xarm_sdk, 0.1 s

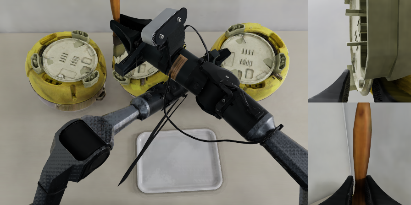R 353 74 471, 61 79 7, 79 -60 -11, 15. L 452 -178 224, 60 -79 -5, 11 15 -98, 26. Camera -3 -11 863, 44 4 -90, 2 -100 -4
right.set_servo_cartesian([353.4, 73.6, 470.9, -56.3, -82.3, -71.1])
right.set_gripper_position(125)
left.set_servo_cartesian([452.3, -177.6, 224.1, -93.2, 10.1, -143.3])
left.set_gripper_position(220)

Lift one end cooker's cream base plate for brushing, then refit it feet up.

right.set_gripper_position(0)
left.set_servo_cartesian([452.3, -177.6, 224.1, -93.1, 10.1, -143.2])
left.set_gripper_position(188)
